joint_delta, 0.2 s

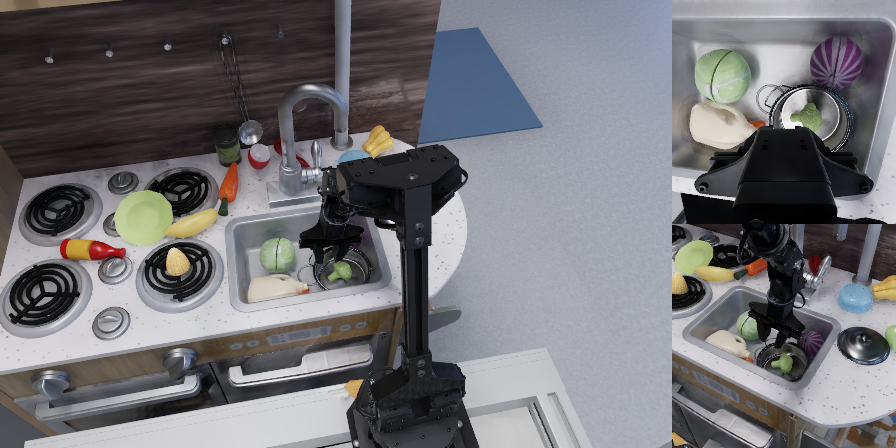R joints 4 20 29 14 40 -8, 300 49 18, 1 14 -99, 5 -99 -14, 20. Camera -181 122 711, 61 -11 -79, -18 -98 0

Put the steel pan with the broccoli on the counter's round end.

R518510498511489515498
